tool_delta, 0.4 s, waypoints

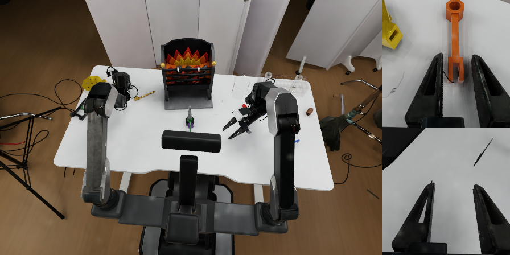R 164 803 442, -74 55 -39, -47 -1 88, 40. L -369 881 780, -36 45 82, 91 -1 40, 30. Camera 902, 1 87 50, 100 -1 0

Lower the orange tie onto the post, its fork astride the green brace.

R500500500500500500501 L497499509501499501501
